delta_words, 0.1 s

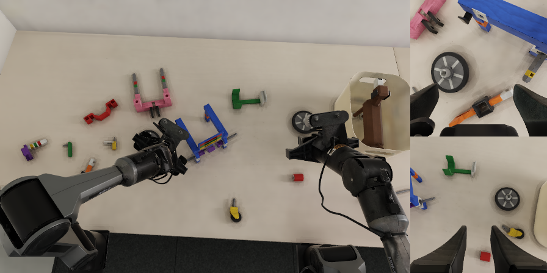R 254 674 261, -12 80 59, 98 2 18, 27. L -121 797 271, -11 91 39, 81 31 -49, 91. Camera 878, 0 93 37, 100 0 0

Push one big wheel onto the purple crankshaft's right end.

R right 11 down 6 near 13 tipaway 1 cw 2 tipright 1 close 1 L left 29 down 6 away 21 tipnear 5 ccw 18 tipright 10 open 4
